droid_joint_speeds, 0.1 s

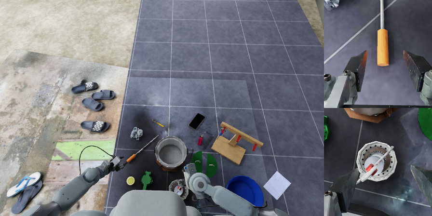R joints -56 34 -18 136 115 -41 77, 238 -146 256, 17 11 -98, 26 -96 -7, 69. L joints 65 -30 14 -86 -34 1 15, 384 271 94, 51 -47 -72, -71 -70 -5, 48. Camera 73 -28 1434, 49 3 -87, 4 -100 -1

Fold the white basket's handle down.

[0.80, 0.18, -0.81, -0.06, 0.44, -0.01, 0.51, 0.31, 0.00, 0.00, 0.00, 0.00, 0.00, 0.00, 0.00, 0.53]
